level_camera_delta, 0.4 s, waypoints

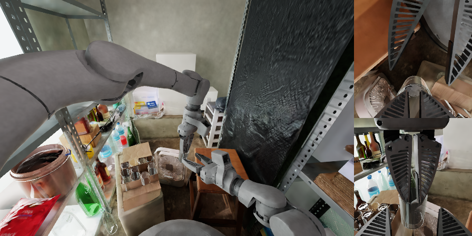R 68 483 447, -54 32 78, 84 14 53, 73. L 41 481 489, -13 99 -6, -67 -13 -73, 16. Base. Camera 621, 0 50 86, 100 0 0

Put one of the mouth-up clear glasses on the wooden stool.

R500501500500500500501 L499499502500500500529 B500500500
